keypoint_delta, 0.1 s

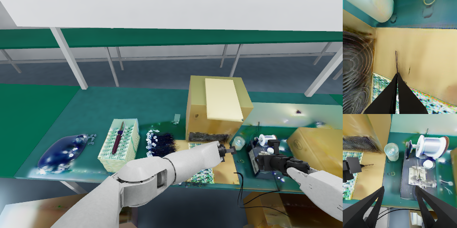R 465 719 367, -1 79 62, 100 0 3, 71. L 270 843 461, 23 89 40, 14 37 -92, 2. Base. Camera 871, 0 73 69, 100 0 0

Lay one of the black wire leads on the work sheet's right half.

R500500500496500500505500500 L501501499502505487499496511 B500500500
